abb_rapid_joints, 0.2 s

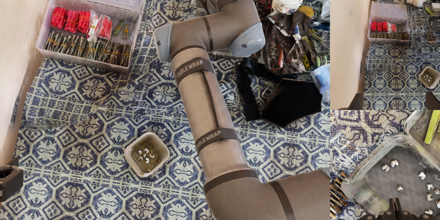R joints -67 -147 -51 -73 90 -24, 815 -52 50, 0 0 -100, 72 -69 0, 4. L joints -44 -53 -111 -86 70 41, 373 304 449, 48 0 -88, 0 -100 1, 87. Camera 336 11 1161, 22 3 -98, 15 -99 0
T_ROB_R: MoveAbsJ [-67.0,-146.5,-50.6,-73.2,90.1,-24.0], vmax, fine, tool0;
T_ROB_R: g_MoveTo 4.0;
T_ROB_L: MoveAbsJ [-44.4,-52.6,-110.9,-85.5,70.0,40.7], vmax, fine, tool0;
T_ROB_L: g_MoveTo 87.2;

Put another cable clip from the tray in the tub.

T_ROB_R: MoveAbsJ [-64.5,-138.7,-63.0,-68.6,90.1,-21.5], vmax, fine, tool0;
T_ROB_R: g_MoveTo 0.5;
T_ROB_L: g_MoveTo 87.3;
